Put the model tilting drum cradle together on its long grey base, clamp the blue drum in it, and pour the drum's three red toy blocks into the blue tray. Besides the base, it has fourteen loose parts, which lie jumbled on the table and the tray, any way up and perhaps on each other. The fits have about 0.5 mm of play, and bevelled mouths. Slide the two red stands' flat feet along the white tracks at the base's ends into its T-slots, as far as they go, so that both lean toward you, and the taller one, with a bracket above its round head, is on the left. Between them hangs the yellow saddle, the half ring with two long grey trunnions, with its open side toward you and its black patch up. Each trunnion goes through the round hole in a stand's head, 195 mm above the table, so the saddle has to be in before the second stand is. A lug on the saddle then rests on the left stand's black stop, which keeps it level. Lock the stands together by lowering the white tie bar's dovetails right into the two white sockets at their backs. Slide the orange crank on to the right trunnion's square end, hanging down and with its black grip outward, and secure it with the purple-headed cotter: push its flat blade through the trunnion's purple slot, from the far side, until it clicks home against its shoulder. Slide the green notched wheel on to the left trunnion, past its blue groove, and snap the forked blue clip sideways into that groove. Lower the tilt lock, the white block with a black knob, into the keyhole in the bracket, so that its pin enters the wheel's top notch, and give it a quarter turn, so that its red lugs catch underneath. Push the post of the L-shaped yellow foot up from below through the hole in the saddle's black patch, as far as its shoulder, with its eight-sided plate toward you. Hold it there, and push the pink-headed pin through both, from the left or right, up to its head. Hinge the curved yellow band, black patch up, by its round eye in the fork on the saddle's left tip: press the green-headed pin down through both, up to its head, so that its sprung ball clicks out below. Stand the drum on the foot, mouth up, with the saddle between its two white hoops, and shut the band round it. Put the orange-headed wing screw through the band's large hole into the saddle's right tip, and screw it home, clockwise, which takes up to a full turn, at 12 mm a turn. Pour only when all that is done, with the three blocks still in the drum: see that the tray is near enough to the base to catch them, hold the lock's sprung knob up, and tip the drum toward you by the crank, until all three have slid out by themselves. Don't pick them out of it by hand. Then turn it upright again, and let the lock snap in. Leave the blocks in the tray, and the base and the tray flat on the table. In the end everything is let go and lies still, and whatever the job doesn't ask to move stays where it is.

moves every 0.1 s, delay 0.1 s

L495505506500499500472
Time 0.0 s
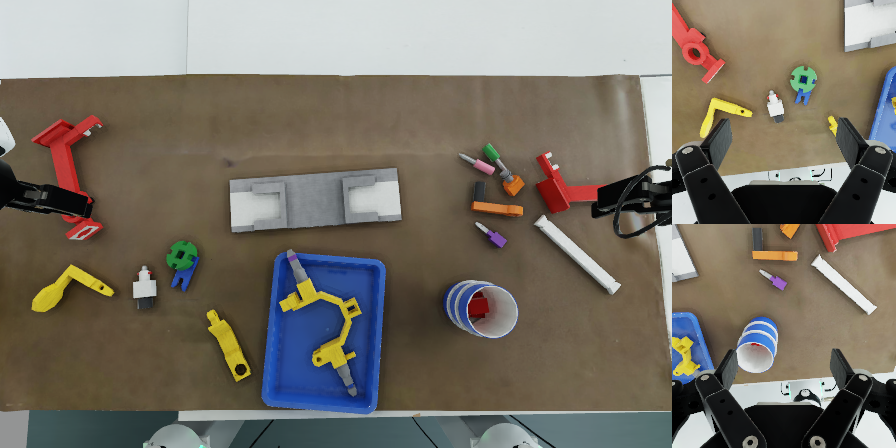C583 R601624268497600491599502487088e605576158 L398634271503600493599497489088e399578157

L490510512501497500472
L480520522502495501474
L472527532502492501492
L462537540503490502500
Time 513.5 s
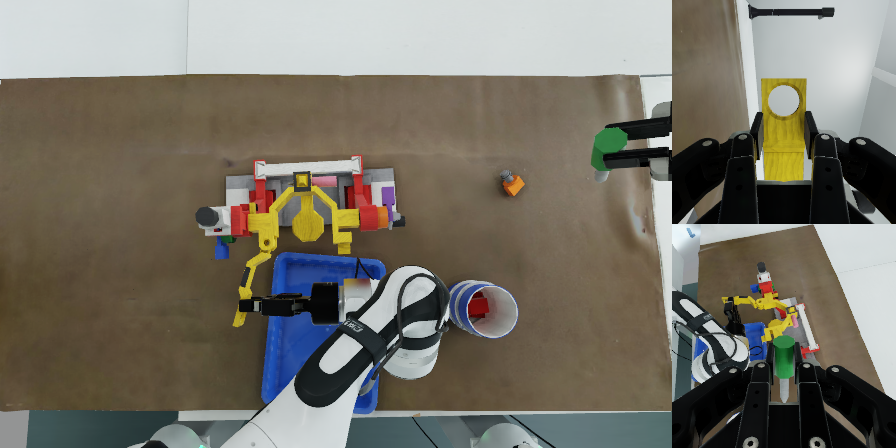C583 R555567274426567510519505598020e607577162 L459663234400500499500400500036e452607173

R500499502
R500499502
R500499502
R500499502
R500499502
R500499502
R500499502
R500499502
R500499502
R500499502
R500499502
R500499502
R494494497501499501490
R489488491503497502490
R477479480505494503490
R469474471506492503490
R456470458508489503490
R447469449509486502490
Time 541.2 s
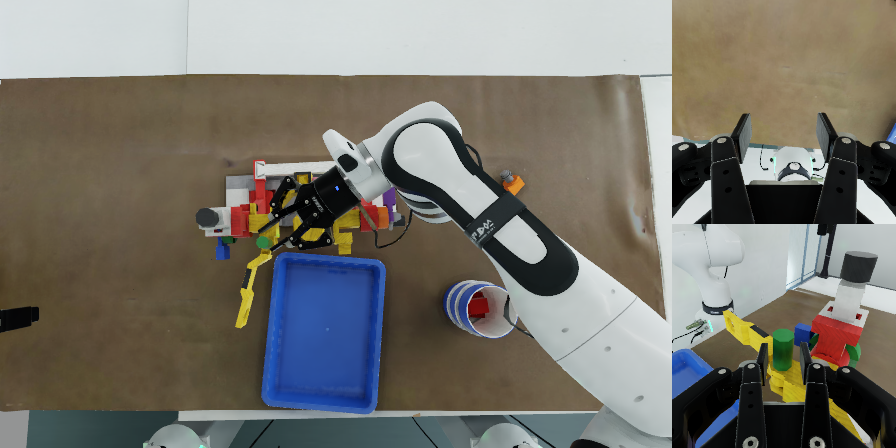C583 R472652262418523448445495584034e591606200 L381637232499600500599501510059e372583113

R545484510502499494500
R560481500505500487500
R573479489507500479500
R585481477509502472500
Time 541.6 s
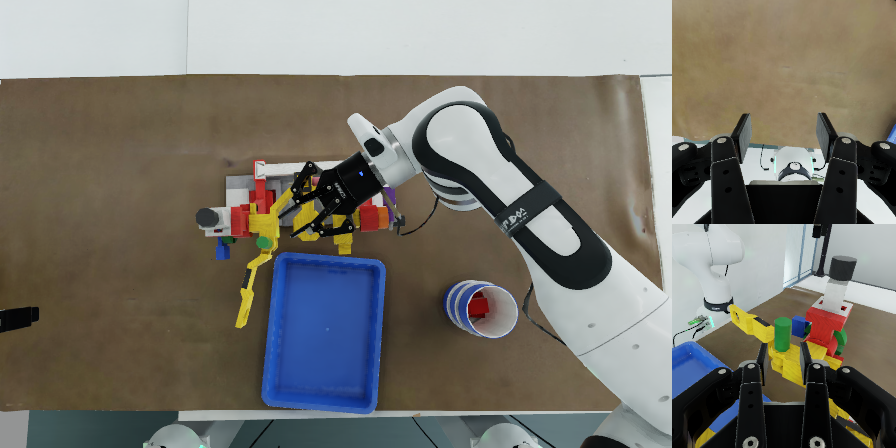C583 R483649268418525449446494584034e594603198 L381637232499600500600501510059e372583113

R593484468510505467500
R598493462510507466500
R601501459510509466500
R603509458509511467500
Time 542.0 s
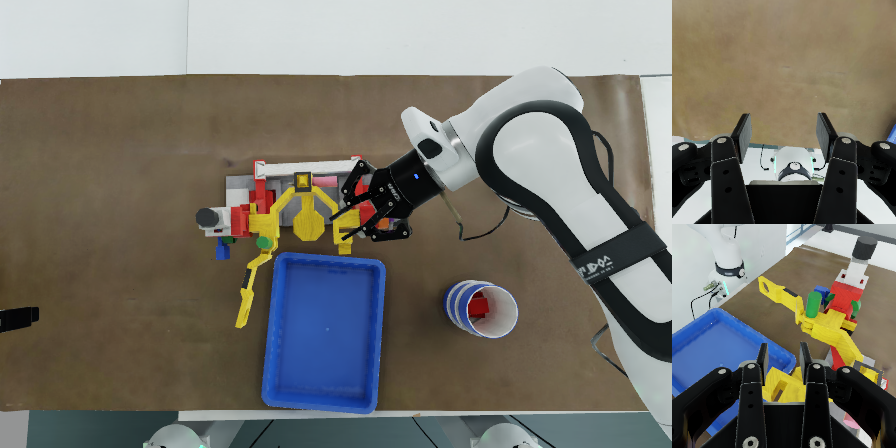C583 R505642265425550457448496586034e599589184 L381637232499600500600501510059e372583113

R603515459508512469500
R601520461507513471500
R600523464507514473500
R597527466507515475500
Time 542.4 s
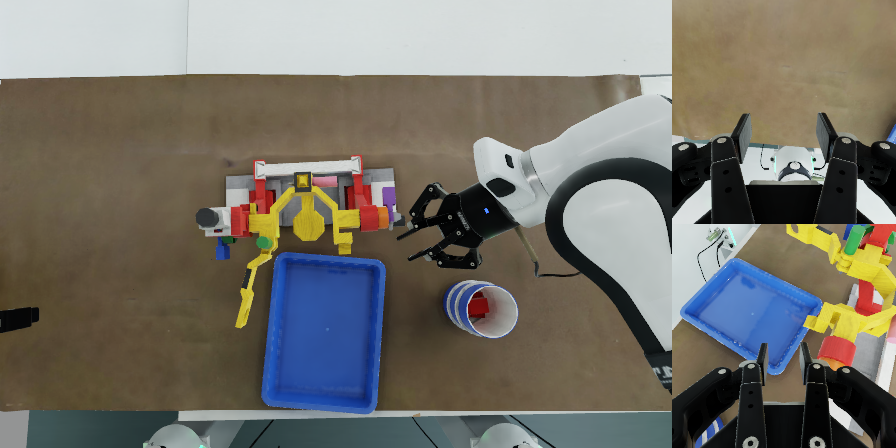C583 R532644257437571469456501590034e602578163 L381637231499600500600501510059e372583113

R595529466507514477500
R588532467507513480500
R582533468506512482500
R572533471506509485500
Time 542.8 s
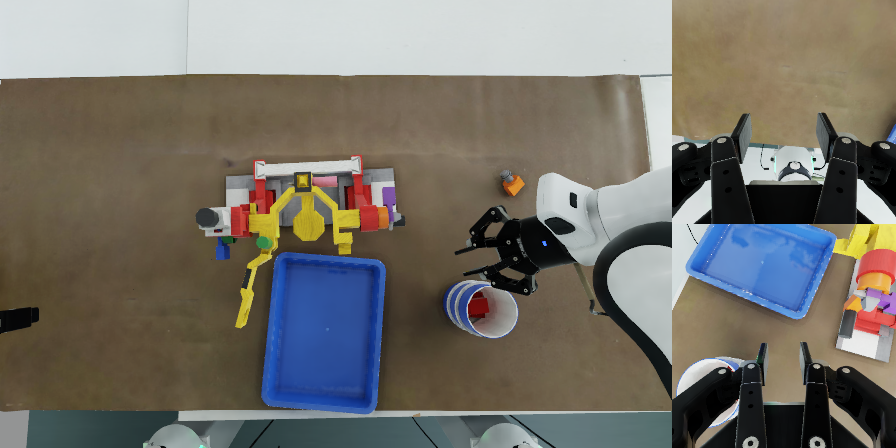C583 R557651251447583481469502595034e602574147 L381637231499600500600501510059e372583113

R564532473505507487500
R551530477504506489500
R540529479503504490500
R529526482503503491500
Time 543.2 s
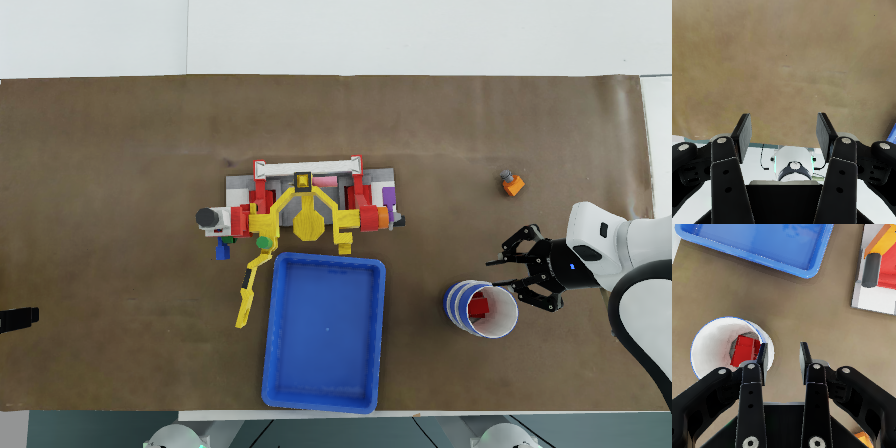C583 R571660247452587488477500597034e601573139 L381637231499600500600501510059e372583113

R521524484502502492500
R517518486502501493500
R514514487501500494500
R511510488502500494500
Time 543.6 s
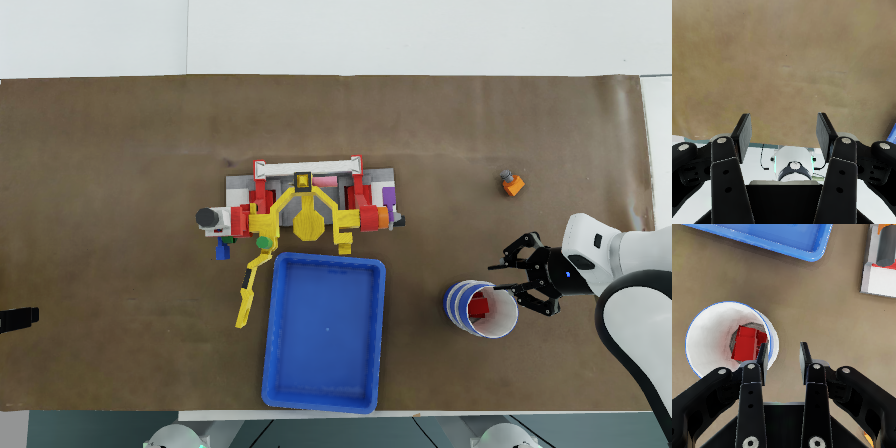C583 R574667245454588490479500598034e601573137 L381637231499600500600501510059e372583113

R510508489502500494500
R509505490502499494500
R509503490501499495500
R510501490501499495500
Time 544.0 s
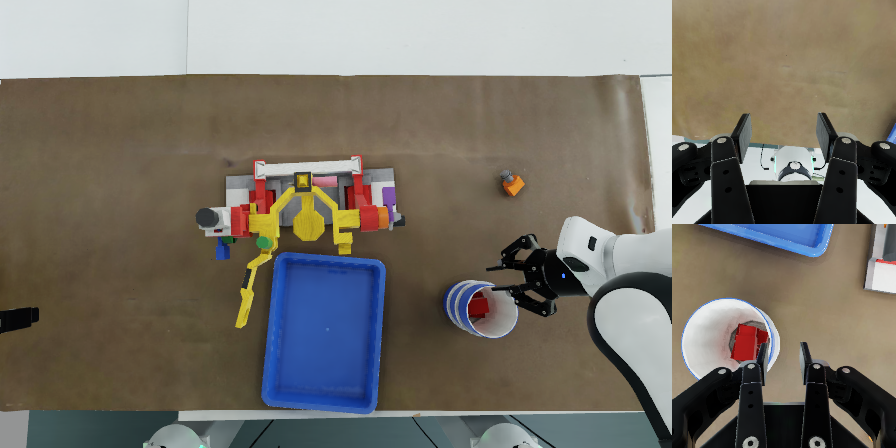C583 R574670245454588490479500598034e601573137 L381637231499600500600501510059e372583113

R510500490501500495500
R510500490501500495500
R510500490501500495500
R510500491501500495500
R508500493501500496500
R505500496
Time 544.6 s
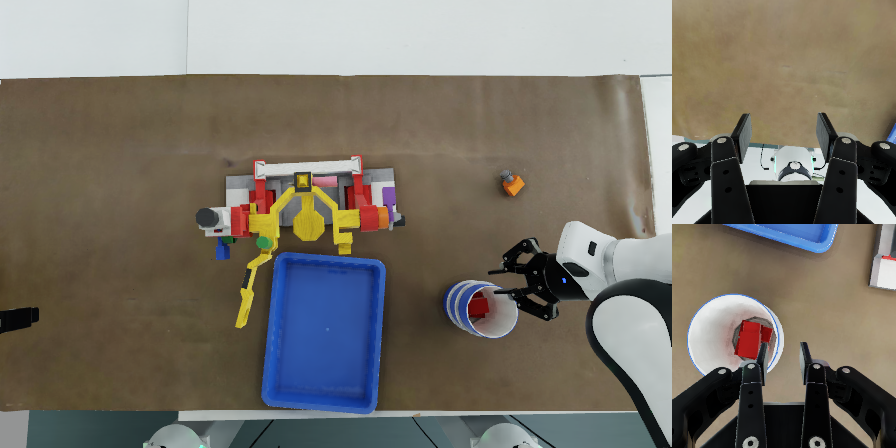C583 R576670243457590490478500598034e600574135 L381637231499600500600501510059e372583113

R503500499
R502501501
R501501502
R500501503
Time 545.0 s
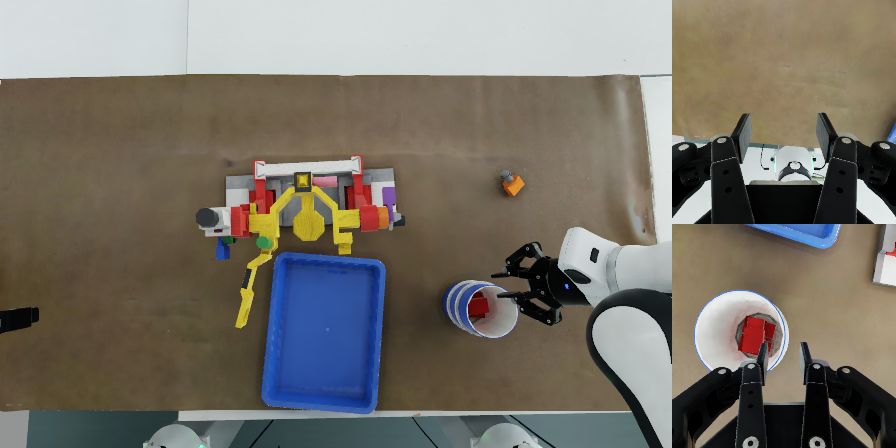C583 R577669242459591491478499598034e600574133 L381637231499600500600501510059e372583113

R500501503
R499501502
R499501502
R499500502
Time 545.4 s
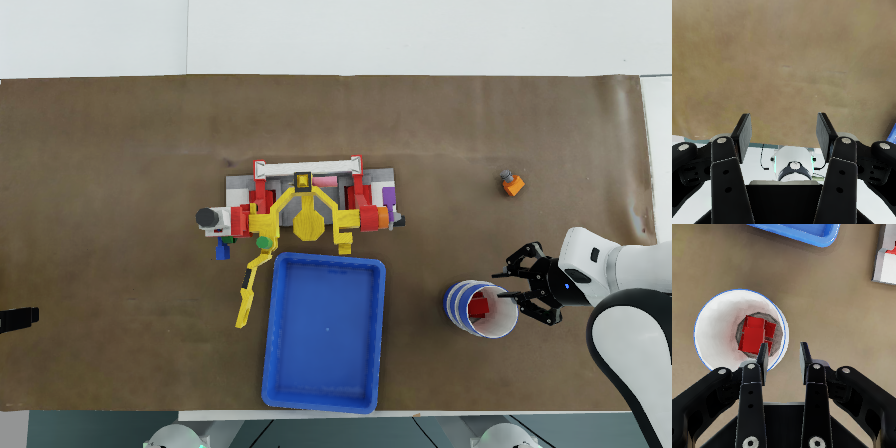C583 R577670242459591491479500598034e600574133 L381637231499600500600501510059e372583113

R500500502
R500500503
R500500503
R499500502
R499500502
R499500502
R499500502
R499500502
R499500502
hold
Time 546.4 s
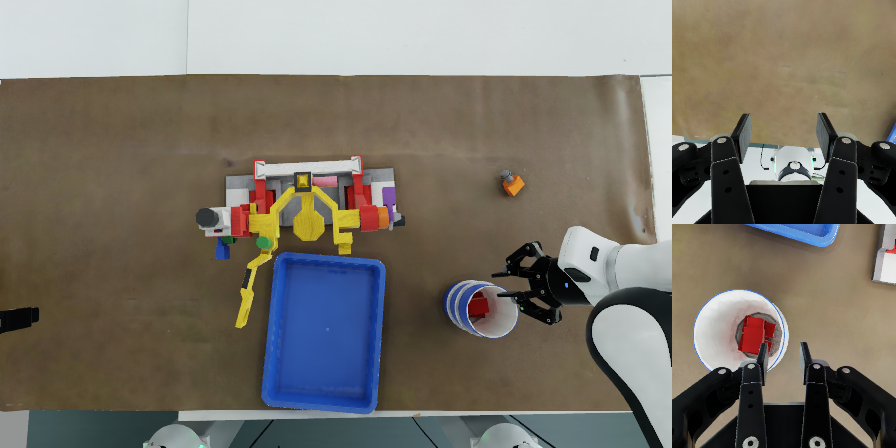C583 R577670242459591491479500598034e600574133 L381637231499600500600501510059e372583113

hold
hold
hold
hold
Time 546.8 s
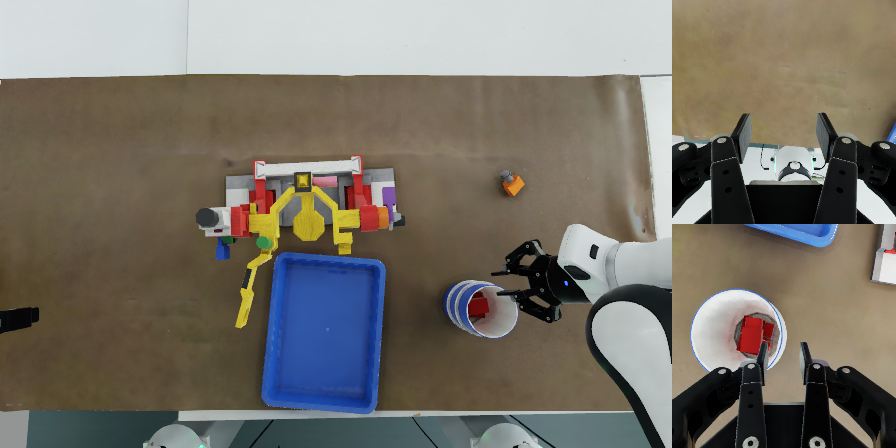C583 R577670243458591491479500598034e600574134 L381637231499600500600501510059e372583113

hold
R499503499
R497506498
R496509498500501500500
R495512498
R495514498
R494516497
R494516497
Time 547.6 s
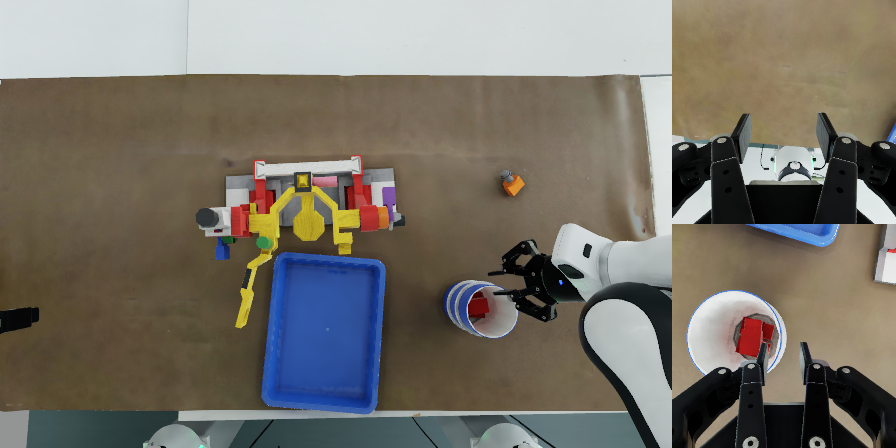C583 R576672243459591490479501598034e600574135 L381637231499600500600501510059e372583113

R493516497
R492515497
R491515497
R491515496
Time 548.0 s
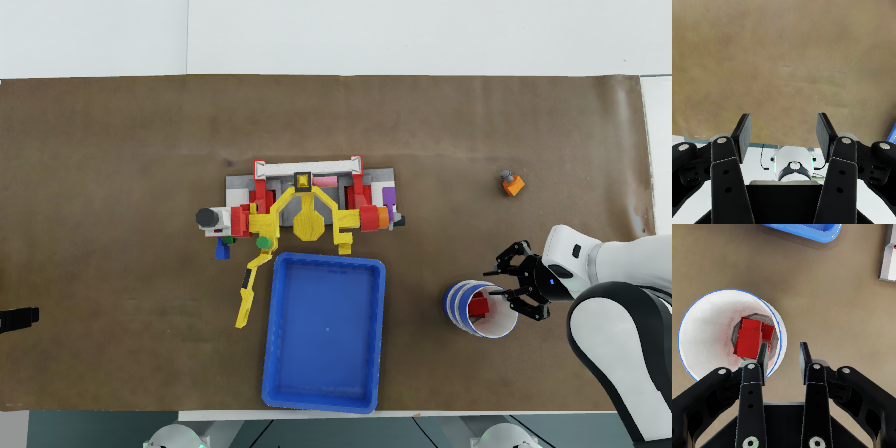C583 R575675243460591490478501598034e600574136 L381637231499600500600501510059e372583113

R490514496
R491513496501502502500
R491512497501502502500
R491510498501502503500
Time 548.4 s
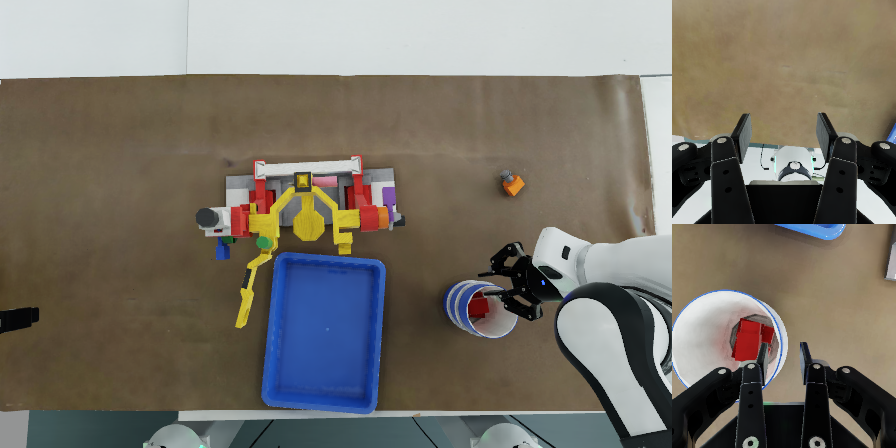C583 R574679242461591489478502597034e600574137 L381637231499600500600501510059e372583113

R491508498501502503500
R492506498502502503500
R493505498502502503500
R493504498502503503500
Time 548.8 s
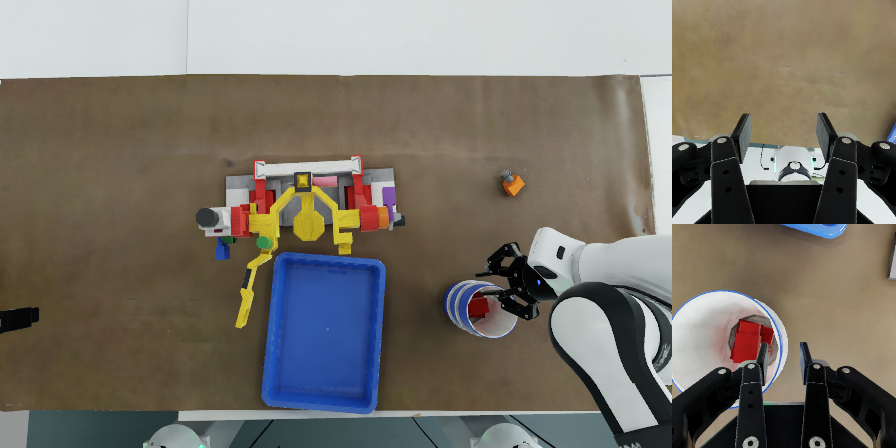C583 R574680242461591489478502597034e600574138 L381637231499600500600501510059e372583113

R493503498501502503500
R493503497501502503500
R494502497501502503500
R497501498
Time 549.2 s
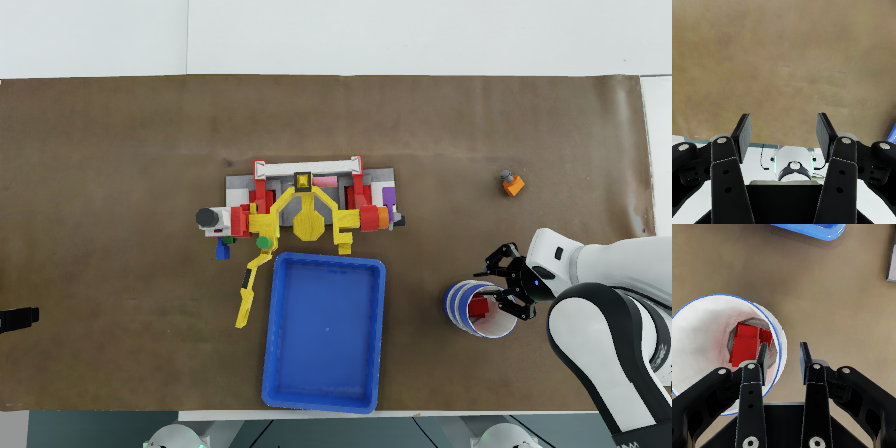C583 R572681242460591490479501598034e600574138 L381637231499600500600501510059e372583113

R499500498
R501498499
R501497499
R501497499
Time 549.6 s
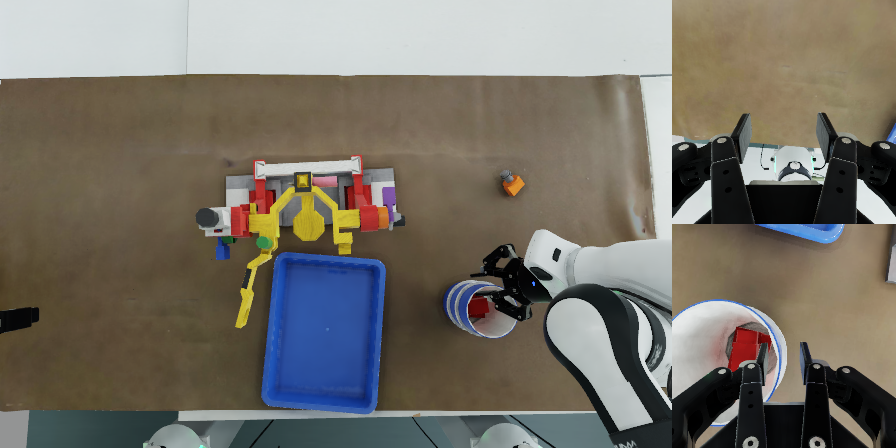C583 R571682242458590491481501598034e600574138 L381637231499600500600501510059e372583113

R501497499
R501497499
R501497498
R501498498
R500499498
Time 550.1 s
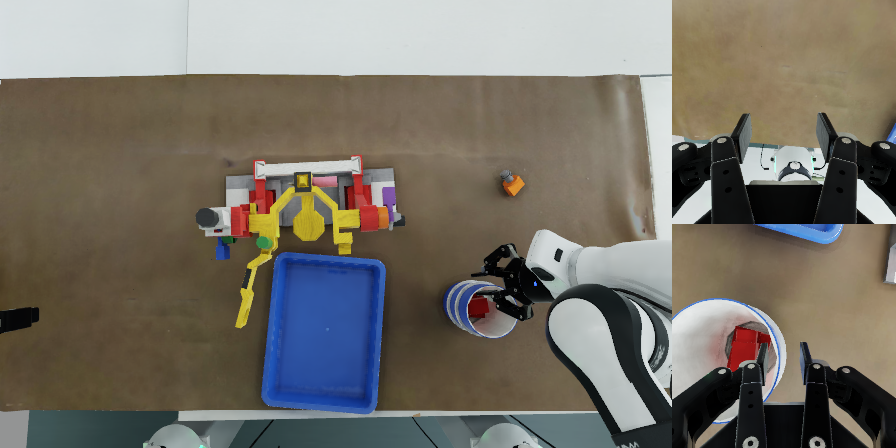C583 R572681242458590491480500598034e600574137 L381637231499600500600501510059e372583113

R500500498
R500500498
hold
hold
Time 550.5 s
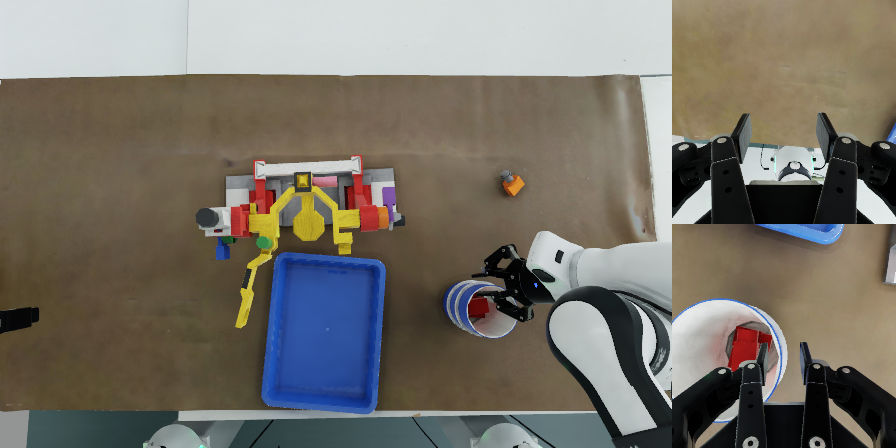C583 R572681242458590492480500598034e600574137 L381637231499600500600501510059e372583113

R500500499500500500466
R500500500500500500466
R500500500500500500468
R500500500500500500484
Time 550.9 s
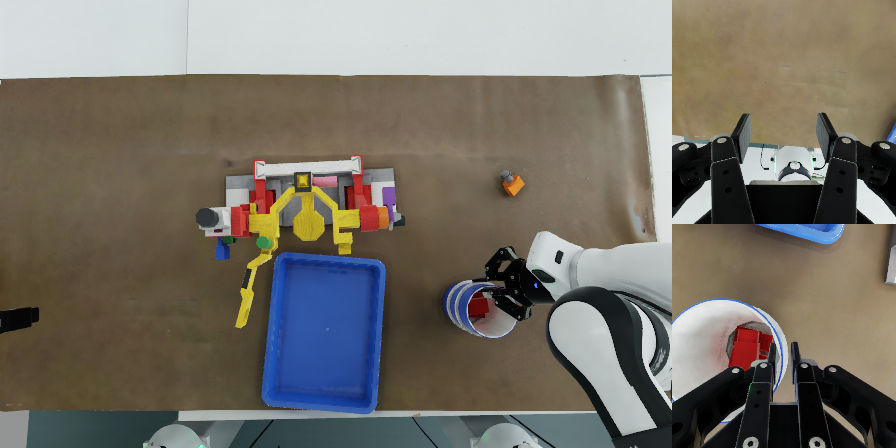C583 R572681241458590491480500598012e600574137 L381637231499600500600501510059e372583113

R500500500500500500493
R500500500500500500493
R500500500500500500493
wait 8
R500494500
R500488500
R500480500
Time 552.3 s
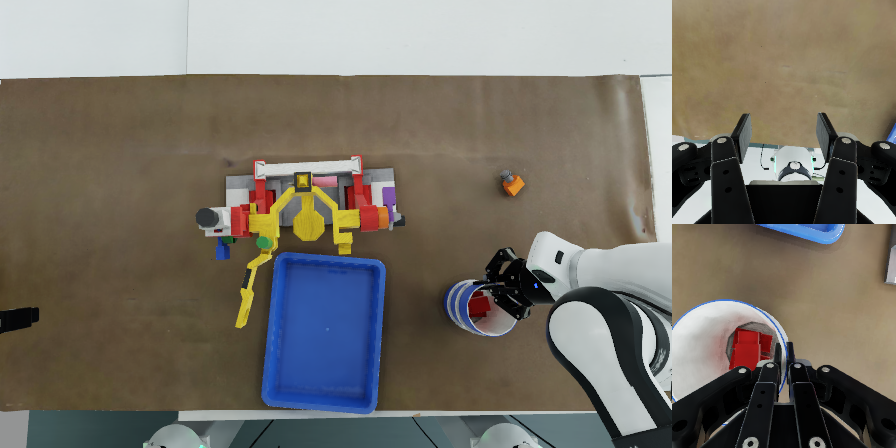C583 R572681241458590492480500598007e600574136 L381637231499600500600501510058e372583113

R500472499
R500459498
R500449497
R494446497
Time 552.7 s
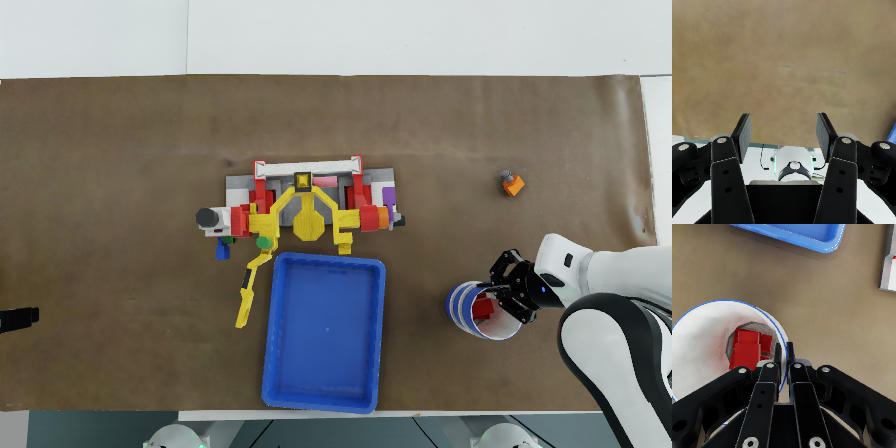C583 R572675240457590492479499598007e599574133 L381637231499600500600501510058e372583113

R488447497498502498493
R473453500498503497493
R461457504498504497493
R444461509497504497493
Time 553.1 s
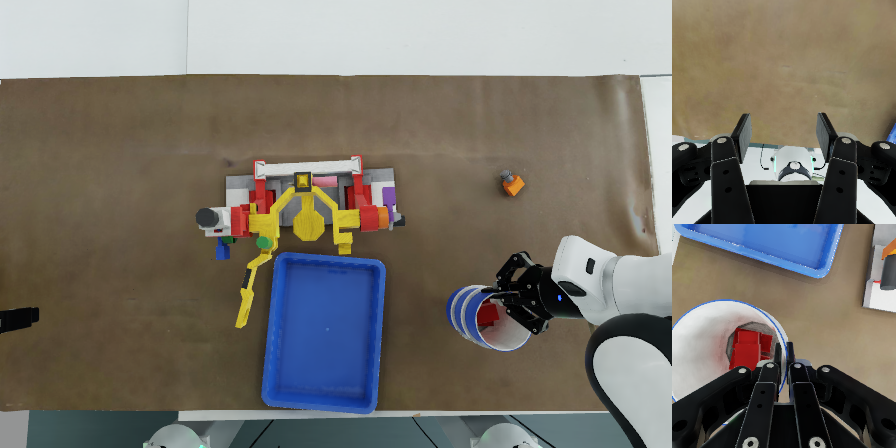C583 R566660239456589493479497598007e599574126 L381637231499600500600501510058e372583113

R432462512497505497493
R423467515497505498493
R417471519496506499493
R414479524496507500493
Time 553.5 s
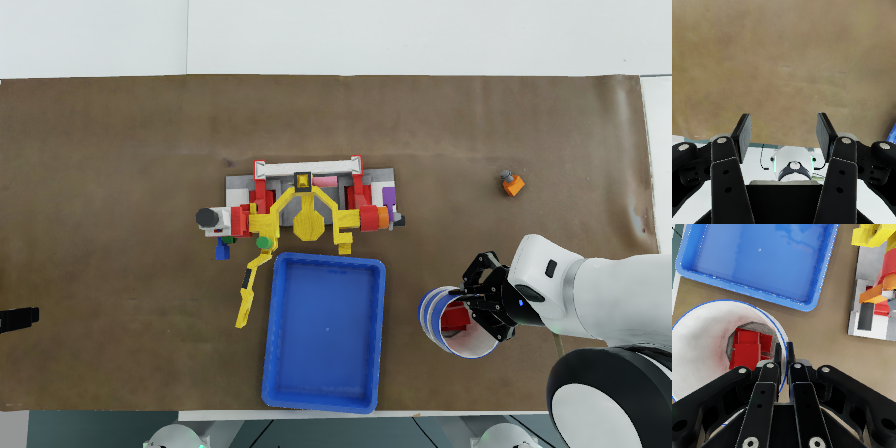C583 R547649239458591495482497598007e598575126 L381637231499600500600501510058e372583113

R411486529496507501493
R410495532496507501493
R410500532496507501493
R417507532497506500493
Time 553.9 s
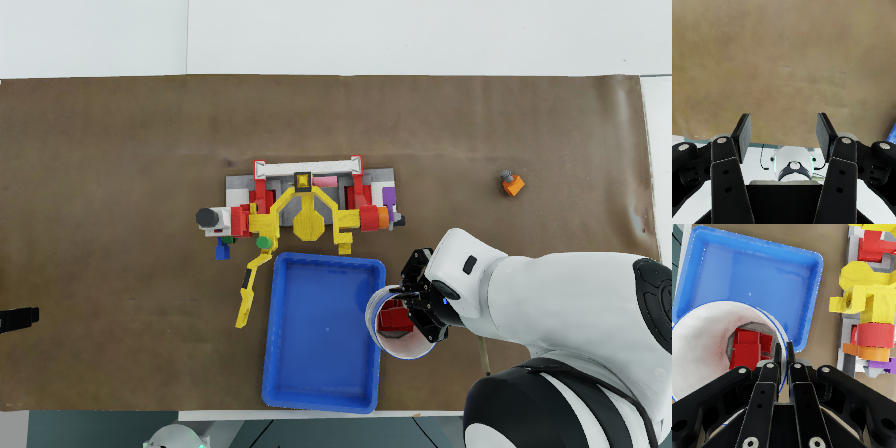C583 R522644241457590496487498599007e596574133 L381637231499600500600501510058e372583113

R423511531497506499493
R433514530498505499493
R440515530499505499493
R451513532499504499493
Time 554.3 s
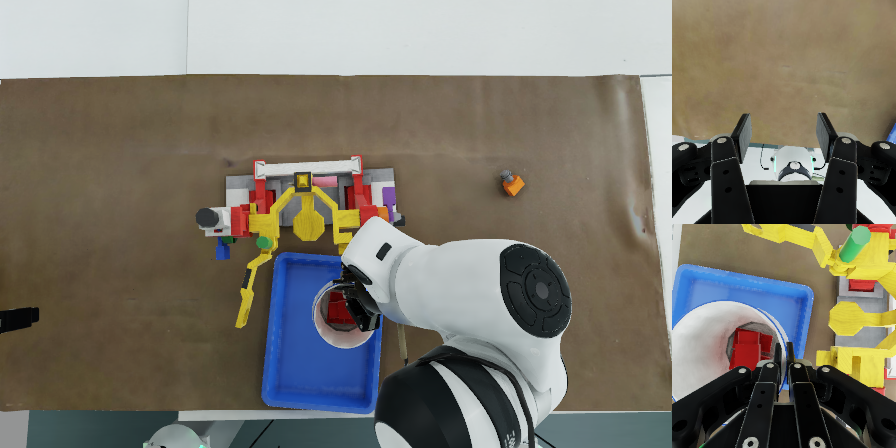C583 R501647244457590497491499600007e594575146 L381637231499600500600501510058e372583113

R459511534499504500493
R469507536499504500493
R476505537499503500493
R482503533500503500493
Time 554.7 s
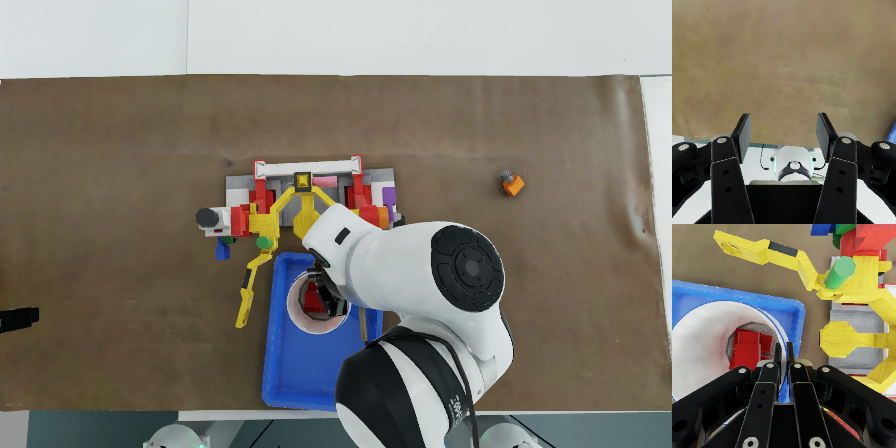C583 R491650249458591497492500600007e592577157 L381637231499600500600501510058e372583113

R485501530
R488501526500503500493
R489500523500503500493
R490501520500503500493
